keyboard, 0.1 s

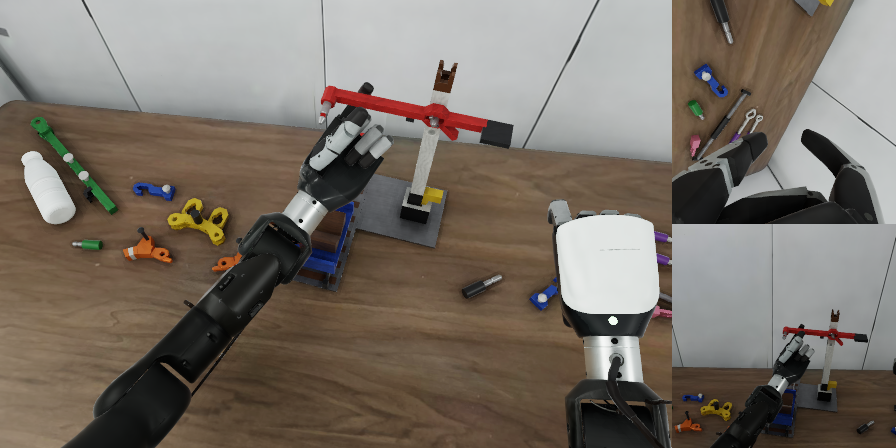R 259 554 276, 26 74 63, -29 -56 78, 28, tips -9 131 178, -6 180 173, -12 129 110, -34 125 105, -51 127 109. L 31 486 423, 23 -97 3, 24 8 97, 28, tips 53 132 170, 49 181 163, 41 132 105, 62 128 97, 78 128 96. Camera 759, -1 88 47, 100 1 0

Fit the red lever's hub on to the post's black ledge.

R> a5 f6 s2 k1 e1 l3 z5 L> a4 f5 s12 e2 j2 z7 index 1 2 0
